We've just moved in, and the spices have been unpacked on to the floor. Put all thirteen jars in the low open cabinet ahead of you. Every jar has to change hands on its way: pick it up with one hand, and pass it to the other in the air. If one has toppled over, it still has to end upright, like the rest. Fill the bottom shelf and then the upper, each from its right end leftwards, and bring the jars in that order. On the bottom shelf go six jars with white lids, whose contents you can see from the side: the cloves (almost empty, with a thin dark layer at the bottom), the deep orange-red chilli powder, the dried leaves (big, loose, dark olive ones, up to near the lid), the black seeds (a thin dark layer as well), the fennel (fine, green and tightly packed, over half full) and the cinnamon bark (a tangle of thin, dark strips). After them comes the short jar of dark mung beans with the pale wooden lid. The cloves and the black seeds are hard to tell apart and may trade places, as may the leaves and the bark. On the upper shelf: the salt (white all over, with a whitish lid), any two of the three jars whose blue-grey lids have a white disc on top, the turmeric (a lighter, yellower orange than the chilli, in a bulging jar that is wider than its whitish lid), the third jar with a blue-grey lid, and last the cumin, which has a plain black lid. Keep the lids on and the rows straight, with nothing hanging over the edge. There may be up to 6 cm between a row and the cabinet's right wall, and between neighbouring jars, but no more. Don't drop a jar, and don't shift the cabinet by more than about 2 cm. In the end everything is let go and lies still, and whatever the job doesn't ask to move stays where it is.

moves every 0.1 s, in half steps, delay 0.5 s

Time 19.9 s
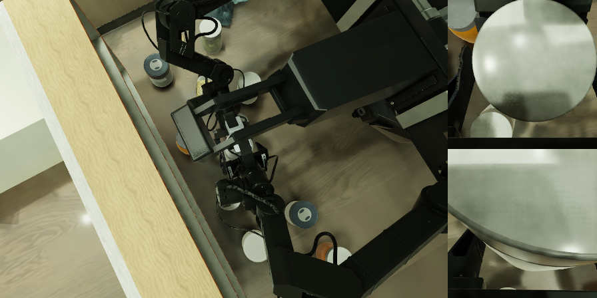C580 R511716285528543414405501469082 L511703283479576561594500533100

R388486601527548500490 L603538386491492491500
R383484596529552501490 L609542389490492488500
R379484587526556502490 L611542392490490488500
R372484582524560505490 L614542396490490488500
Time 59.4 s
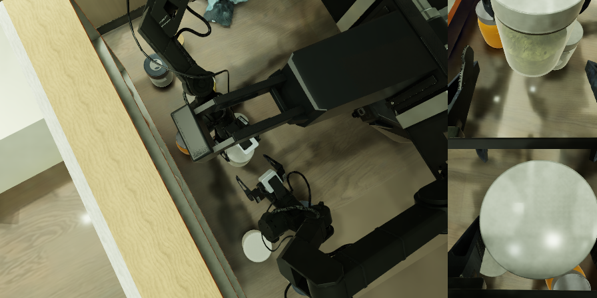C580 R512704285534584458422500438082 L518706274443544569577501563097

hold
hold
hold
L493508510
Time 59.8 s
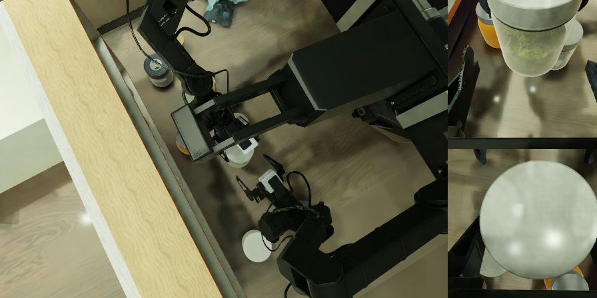C580 R511703284534583456421500438082 L518706274443544569577501563097

L487514518
L474528530
L467536539
L462540546
L462540546
L471530532
L480520522
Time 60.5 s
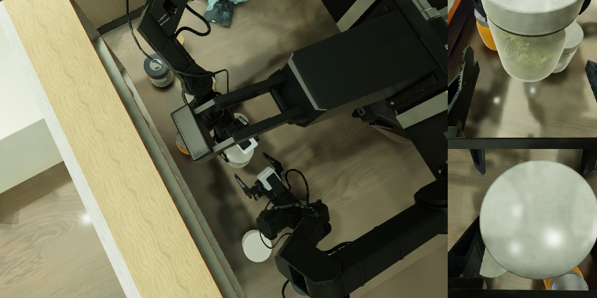C580 R511703284535583456422500438082 L516708277443544569577501563097

L488510510500500500462
L491504505500500500462
L496502500500500500476
L497502501500500500478
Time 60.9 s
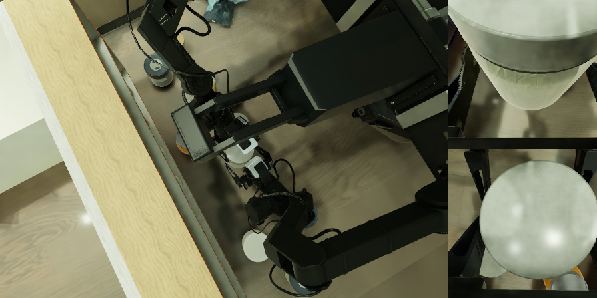C580 R511703284535583456422500438082 L510715285443544570578501563097

L497502501500500500478
L497502501500500500478
hold
hold
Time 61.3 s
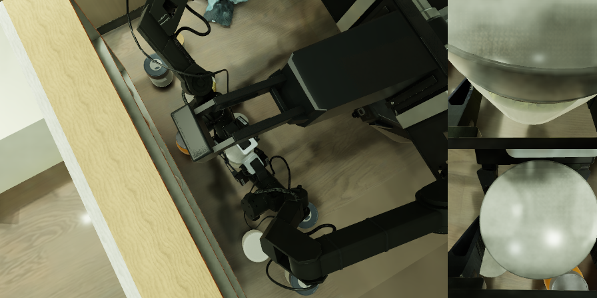C580 R511703284534583456421500438082 L508716286443544570578501563081

hold
R503498499500498500520
R502498501500498500520
R499500502502500501515
R493510510505500503500 L494486499
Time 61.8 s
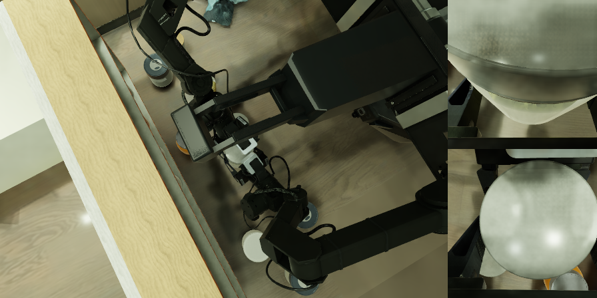C580 R511703284534583456421500438082 L508716286443544570578501563081

R488510516 L498484490505500507490
R481508520 L504486484507500508490
R467510539504502502500 L520502463508500511490
R460512558505502503500 L534512450513502513490
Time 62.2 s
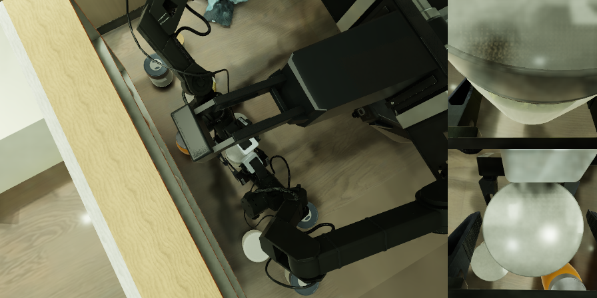C580 R512701283536581454422500438100 L510719287445546569578500563081

R451524581507506504500 L523520436507496508490
R450534591505508503500 L507518432501490503490
R469552594507508504500 L463500426494478504490
R487564589507510504500 L434492422489468499490
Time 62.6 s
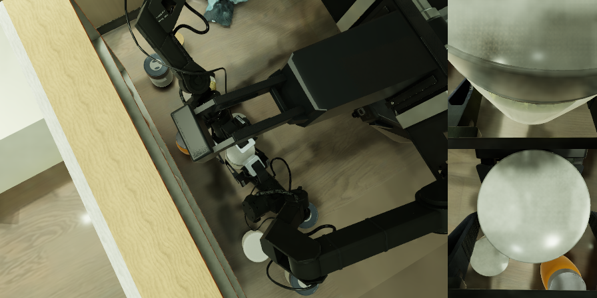C580 R509702286535582455421500439100 L510716284442538572578502562081

R519582583504510500500 L400488417488456501490
R538596581504512500500 L379486411489446504490
R549590567505508498500 L378494413494440504490
R552576553504506496500 L382500415500436504490
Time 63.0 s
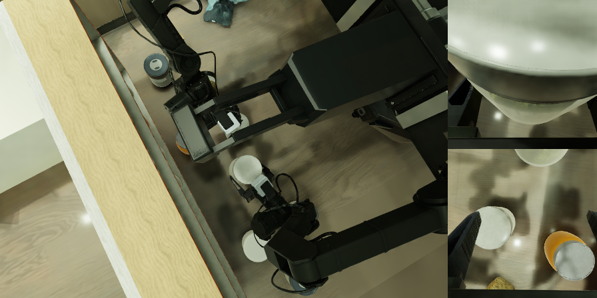C580 R499707300531583454418499443100 L511719271436534569573502568081

R534550530 L404510428502444505490
R522532522503504499500 L425512440504452504490
R510516512 L438510449504458502490
R506508510 L443506452501464498490
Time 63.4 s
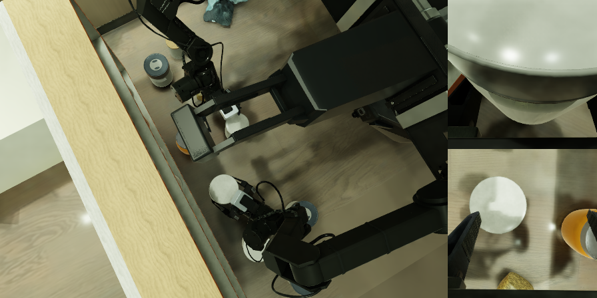C580 R504723313527583451413498450100 L490719254417540539544504590081

R503504508 L453506459502472496490
R503504508 L461510463500478496490
R503504508 L473510473497484496490
R501504507 L485514481497490496490
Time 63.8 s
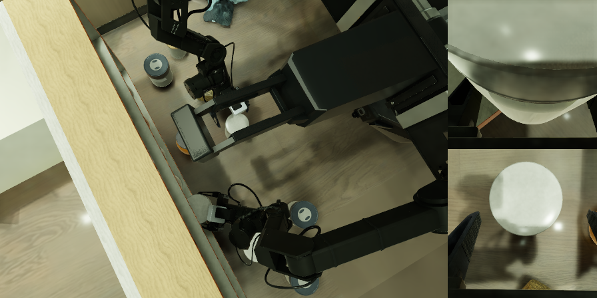C580 R508730316526582450412499452100 L475723241409541509510501599081

R502502505 L495512491499494497490
L501512494
L505512494
L505510494
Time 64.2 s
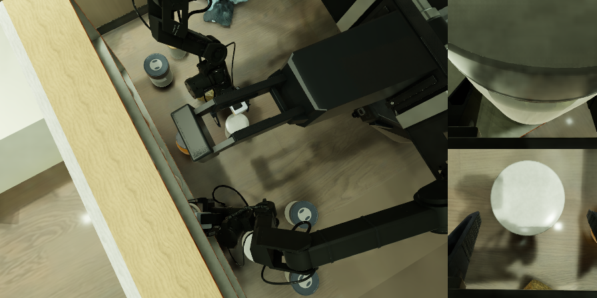C580 R509730317526583450412499452100 L468725235410543496496500600081

L505510494
L505512494
L504510496
L504508497
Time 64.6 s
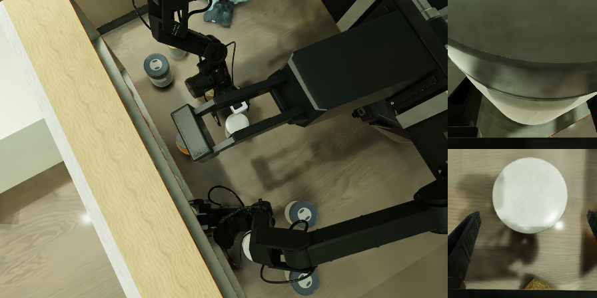C580 R509730317526583450412499453100 L467725235410543495495500600081

L504508497
R503510499 L505506498499500497516
R507520499 L505506498499500497516
R510540494 L504504500499500497513
R506554487 L502498505
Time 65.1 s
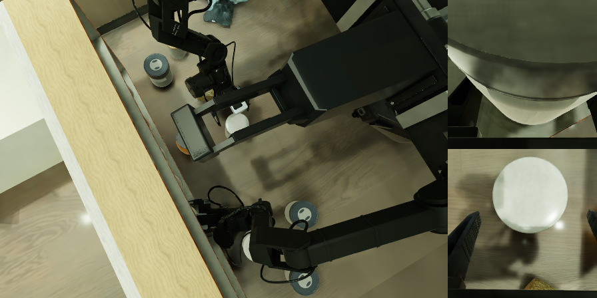C580 R509730317526583450412499453100 L466725235410543494494500600081

R506556479 L510496507502504501500
R507552472 L520496505
R506536474 L538494503502508501500
R504522478 L554490500500514500500
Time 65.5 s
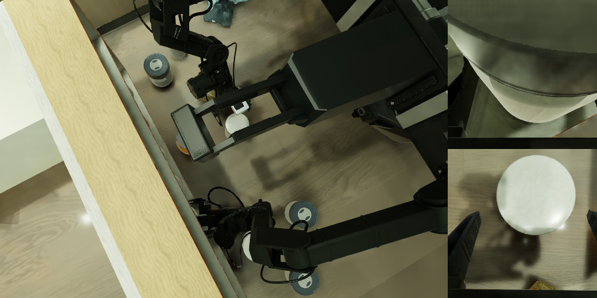C580 R511734317527583451412500452100 L467725233410544493492501600096

R501508485497498501460 L580490506501526494500
R497498487497498501460 L598488515504536488500
R500494491497500501473 L609480532502550487500
R501494494497500501478 L612470549501560489500
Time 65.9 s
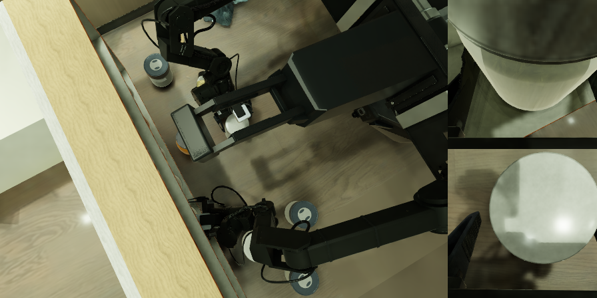C580 R513744314527583451412501452100 L471726235410544496496500600097

R502494492497500501478 L604462569503566495504
R502494492498498499478 L593454582505568498500
R501484485 L577446592508566506500
R499474479 L564440596510564512500
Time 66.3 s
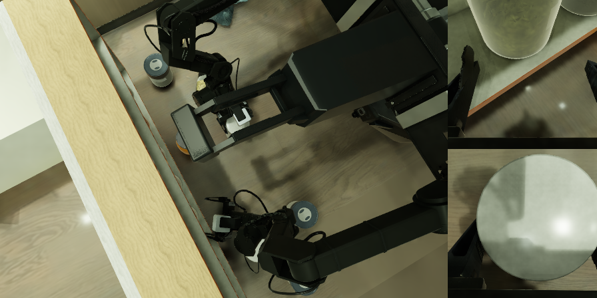C580 R513745313527583451412500453082 L489724239415548520522498598097

R495446460 L548446588509552513500
R493424443 L532452574510542512500
R492396422493500501490 L516464548508528511500
R491382411493500501490 L505474529505516507500
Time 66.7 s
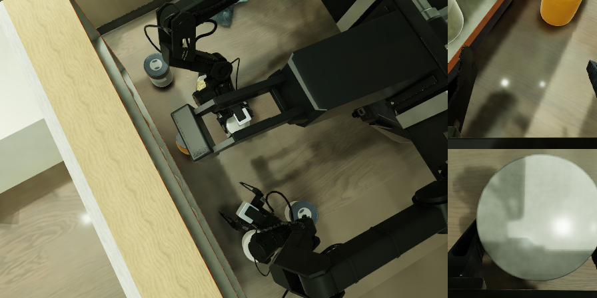C580 R513745314527584453412501452082 L508716256434548558565497576100

R491372402491502500490 L498486513502508505500
R489372401491502500490 L498490504
R489388414489502499490 L495494497
R490402426490502497490 L496494498
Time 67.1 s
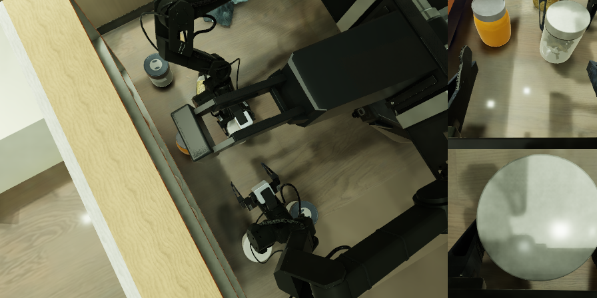C580 R513734307527585455413502451082 L517708271453541579586498551100

R492432449494502499490 L496494500
R494450462494502499490 L496494500
R495472479 L496496498
R496482485
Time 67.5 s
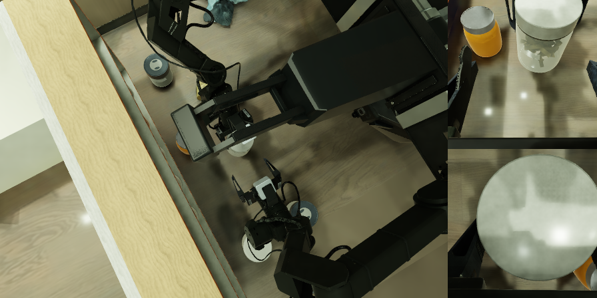C580 R512713291527584454413501451082 L517707273456539580587499549100

R496488489
R495488491
R497490492
R498490490
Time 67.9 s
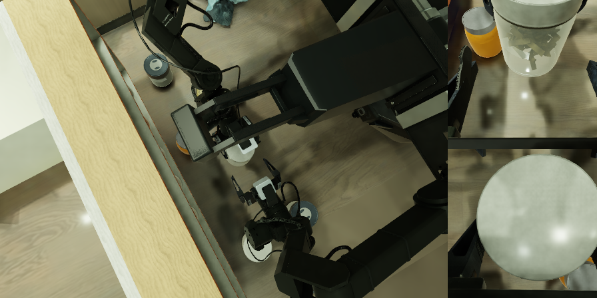C580 R512704285527584453413500451082 L517707272455539580587500549100

R497490492
R496492494
R497496496
hold
hold
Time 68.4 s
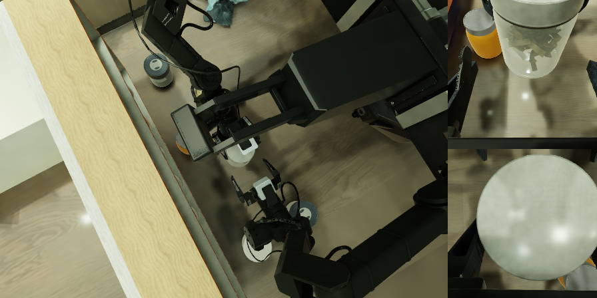C580 R512704285527584453413500451082 L516706272455539580587500549100

hold
L496506509
L491510518
L485522535
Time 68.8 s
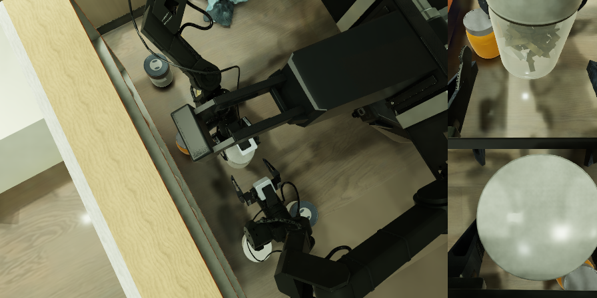C580 R512703284527583452412500452082 L516706272455539580587500549100

L480534546503500499500
L477536551
L476536548
L482526536
L488518525
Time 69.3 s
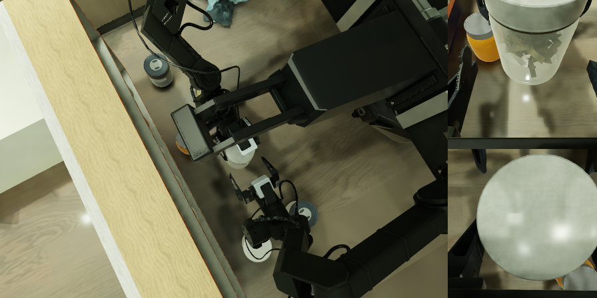C580 R512703284527583451412500452082 L514707275455538581588501548100

L494510513500498500460
L499506506500498500460
L503506504501500498473
L502506501501500498478
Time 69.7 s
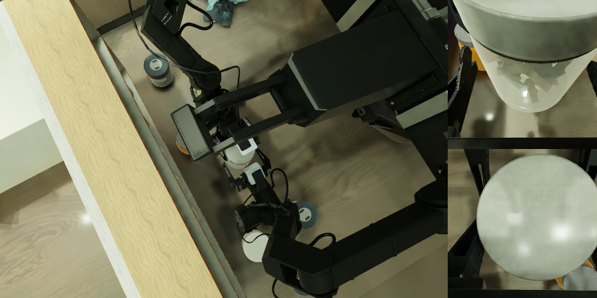C580 R512703284527583451412500452082 L510713284455537581588501548100

L502506501501500498478
L502506501499500497478
L501504503
hold
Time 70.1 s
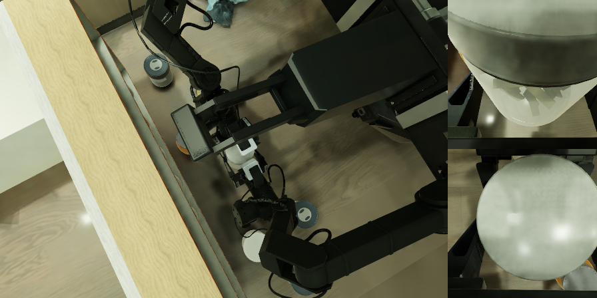C580 R511703284526583451412500452082 L509714286455536581587501548082

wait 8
R500498500498500499520
R500498500498500499520
R497502505502500501514
R494512513506500505500 L495482502505500507490
R490512520505500503500 L496484489506500510490
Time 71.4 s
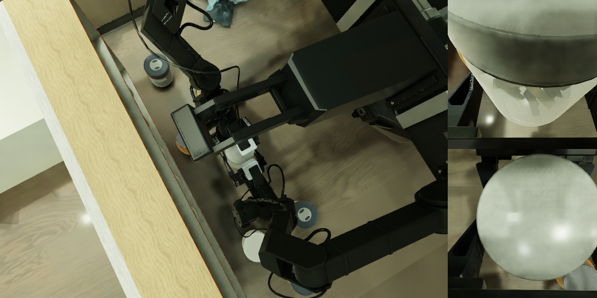C580 R511703284526584452412500452082 L509714286455536582588501548082

R488510525 L504488482506500510490
R471514550502502501500 L520512450507496508490
R460516572503504499500 L532526427508496511490
R446524600504508500500 L524530398496486504490
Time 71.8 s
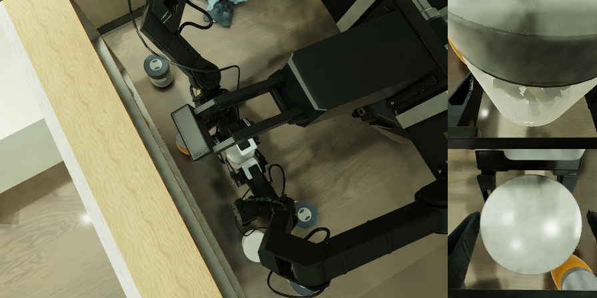C580 R511701283527582449412500453100 L510717286456539581587499549082

R436528616502510501500 L514520386488478501490
R433536630504512502500 L480496374482468505490
R434538633507514504500 L454486363476460504490
R436540634509516504500 L431488363479456505490
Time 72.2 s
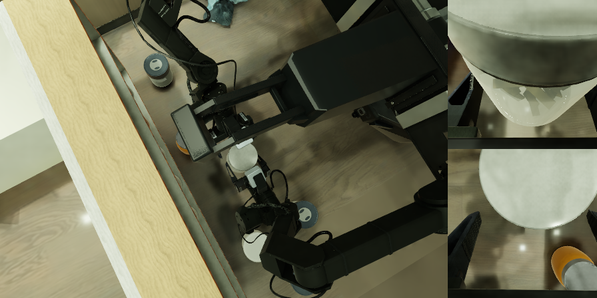C580 R508703290528582449412501453100 L512716277451529582587503550082

R436538634507516504500 L423492368488454507490
R436540638509516504500 L424506380496456507490
R436540638511516505500 L425512389502460505490
R437540636511516505500 L437516411504468504490
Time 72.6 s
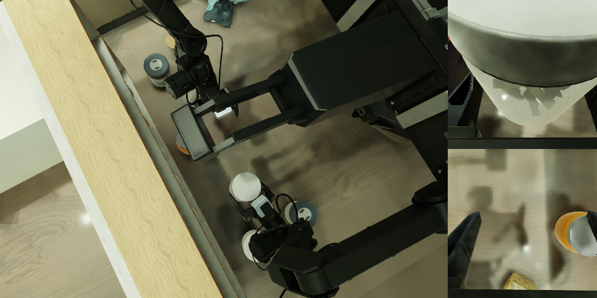C580 R495708312525580446408501460100 L509719253436538567574507567082

R441542638509518504500 L447510427504472506490
R442542639507518504500 L451508436504476504490
R444540640508518502500 L453510437504478502490
R442538639506516501500 L457514443500482500490
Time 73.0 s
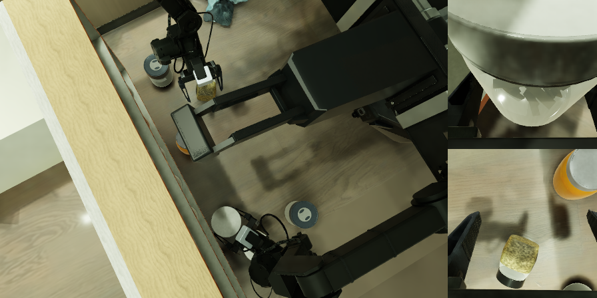C580 R483714336518580443405500470100 L495719230418538543549507587082

R437536636501516503500 L463516453497488496490
R438534634501514503500 L476514468497492496490
R442532634502512501500 L489516477498494495490
R449526616500510500500 L500514487
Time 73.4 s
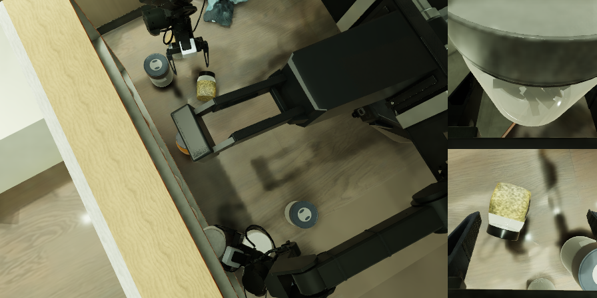C580 R473721361511581442402500480100 L486723217412536530533501594082

R456522599499508502500 L504514488
R470516570 L504512491
R481510548 L506512492
R489502522 L506512492
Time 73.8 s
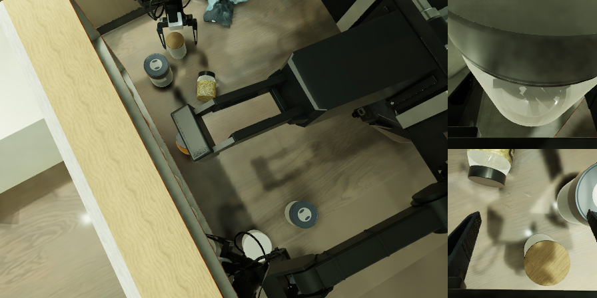C580 R461727385506580440401500490100 L480724213411536527529501596082

R493500510 L506512492
R497498505 L506512492
R496498504 L506512492
R496498504 L506512492
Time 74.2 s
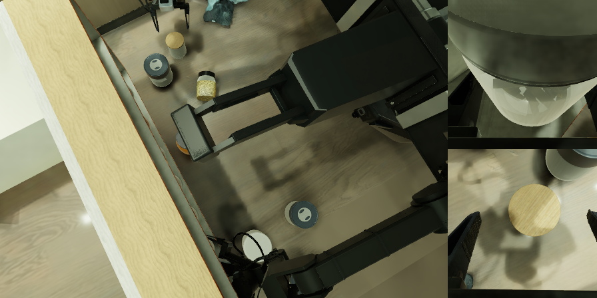C580 R456731399504579439400500493100 L480724212411536527530501596082

R497498505 L506512492
R498498504 L505510494
L506510496
L506510496
L506512496
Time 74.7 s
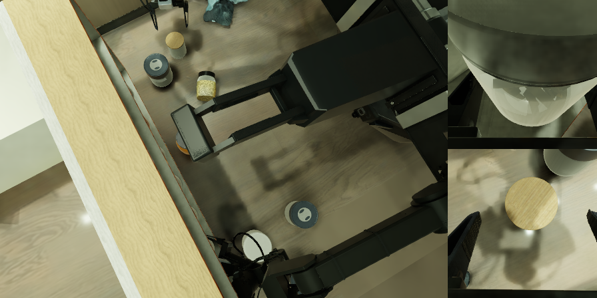C580 R455731400504579439400500493100 L479724212411536527529501596082

R501514498 L506510496499498497516
R502528496 L507510495499498497516
R504550493 L507508499501500498513
R507568486 L497490510
R507572477 L503482504500502504500
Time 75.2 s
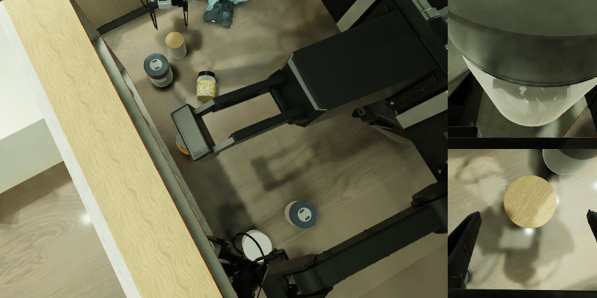C580 R455731400504579439400499493100 L479724212411536527529501596082

R506568470 L513484500498500504500
R504548469 L538490494496498498500
R505530471 L561496490495496493500
R504512484498500499460 L584498501487502482500
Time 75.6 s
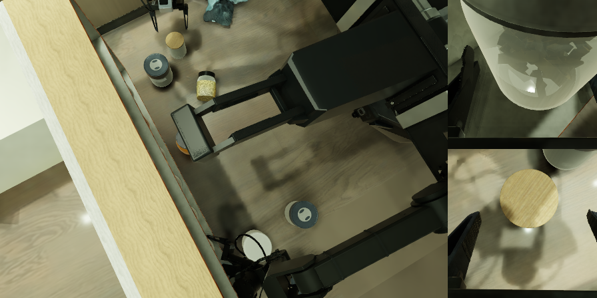C580 R454738400503580440400499494100 L482728210411540524526501597097

R502504492498500499460 L598500515482508473500
R502502496501500498460 L595492547484516474500
R501502498501500498478 L589488573485522477500
R501502498500500500478 L574484608495528482500
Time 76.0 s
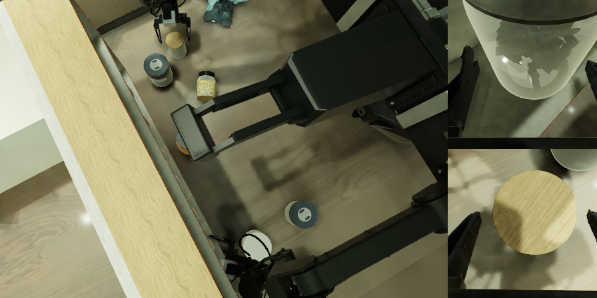C580 R455748395503580440400499494100 L488726209412541522525504597097

R502500496500500500478 L560478632502534487500
R506492492500498500490 L540474645508536493500
R510482485 L527470647515534496500
R519460462500494500490 L516468648517534502500
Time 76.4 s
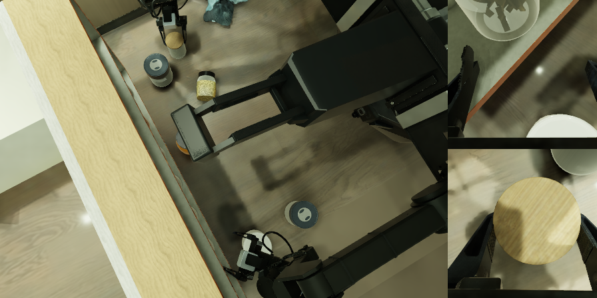C580 R455748394504580440400500494067 L507726216422559523537513592097

R526442444502490501490 L511468648519534503500
R533430416502488501490 L505470630519528503500
R541426404500486500490 L500474612516524504500
R548428390498484499490 L499484575512516504500
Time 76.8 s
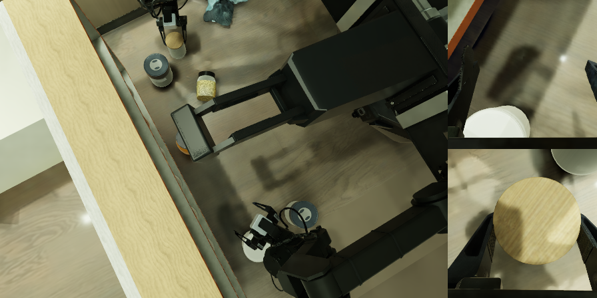C580 R456748394504580440400500494067 L516723243434563542559508580097

R553430384500484500490 L498488550510510503500
R557436376498482499490 L496494522504504502500
R558442375495482497490 L496496509
R560448374493480496490 L496498503
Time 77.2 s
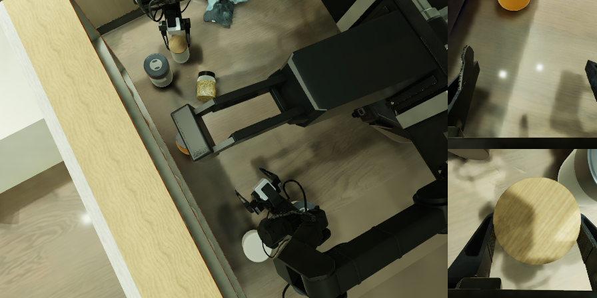C580 R462736380508582443401499485067 L518717269444557561574502567097

R563450373493480496490 L497498501
R565452369491480496490 L497498501
R566456367489478495490 L497498501
R565458365487478494490
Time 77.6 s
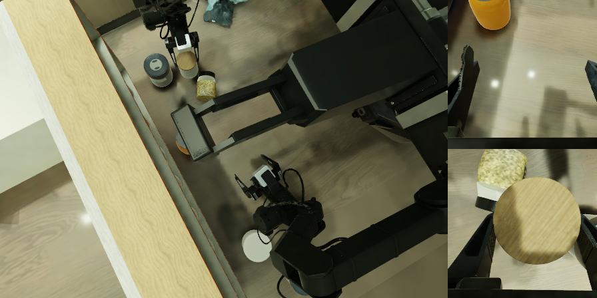C580 R472726358514583446403499474067 L518716275447554565577500564097

R563458364487478496490
R564460362488478496490
R567462364491478496490
R569464365490480497490
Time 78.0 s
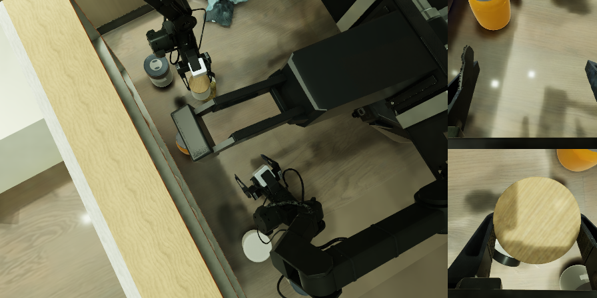C580 R485719335523582448408502462067 L518716275447554565577500564097

R568466366492482498490
R559470386494484499490
R551472402494488499490
R533478434496492500490
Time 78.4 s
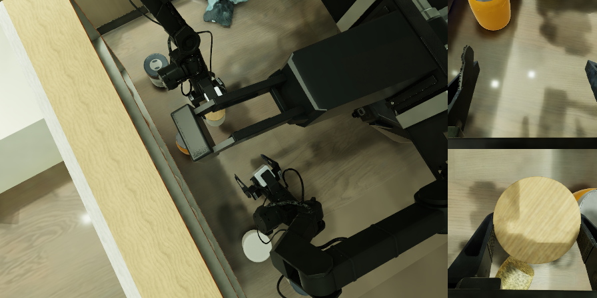C580 R497713311531581451414502449067 L518716275447554565577500564097

R521482453496496498490
R507488477
R502490487
R500492496
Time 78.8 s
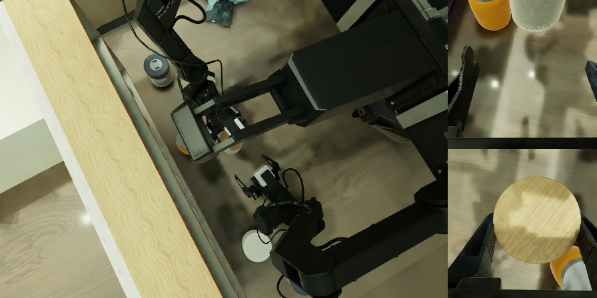C580 R509709290536581454421501439067 L518716275446554565577500564097

R500492496
R500492496
R500492496
R498494495
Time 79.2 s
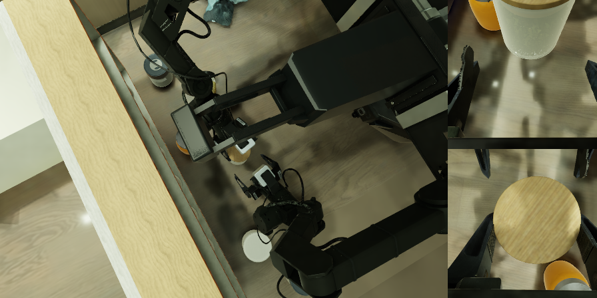C580 R512708284537581454422500438067 L518716275446554565577500564097

R497496496
R499496497
hold
hold
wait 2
